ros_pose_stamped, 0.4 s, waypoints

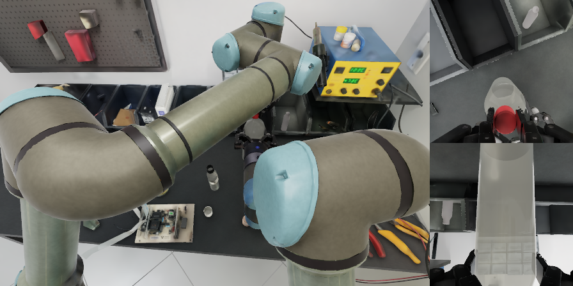R 623 -62 165, 97 0 -25, 0 100 0, 70. L 633 -60 247, 0 0 -100, -39 -92 0, 30. Camera 77 -3 761, 63 10 -77, 9 -99 -6
right_pose: {position: {x: 0.6228, y: -0.0618, z: 0.1651}, orientation: {x: 0.000, y: 0.790, z: 0.001, w: 0.613}}
right_gripper: {position: 0.0700}
left_pose: {position: {x: 0.6325, y: -0.0605, z: 0.2469}, orientation: {x: 0.980, y: -0.198, z: 0.003, w: 0.002}}
left_gripper: {position: 0.0299}

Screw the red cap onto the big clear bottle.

right_pose: {position: {x: 0.6228, y: -0.0617, z: 0.1655}, orientation: {x: 0.000, y: 0.790, z: 0.001, w: 0.613}}
right_gripper: {position: 0.0302}
left_pose: {position: {x: 0.6324, y: -0.0599, z: 0.2438}, orientation: {x: 0.930, y: -0.368, z: -0.002, w: 0.001}}
left_gripper: {position: 0.0001}
